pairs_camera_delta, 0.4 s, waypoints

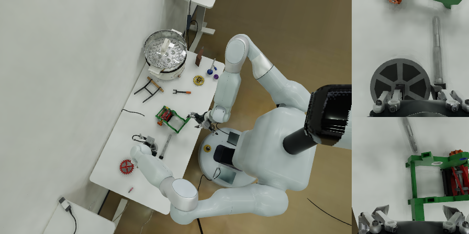R 101 35 1258, -49 19 85, -65 -73 -22, 90. L -153 220 1195, 7 13 99, 91 40 -12, 43. Camera 1336, 0 -23 -97

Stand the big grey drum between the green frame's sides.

R: position x=-5 y=-15 z=-26 rotation rx=-19.3 ry=-0.7 rz=+19.7 grip=+1 | L: position x=+81 y=-74 z=-22 rotation rx=+10.8 ry=+7.4 rz=+0.7 grip=-43
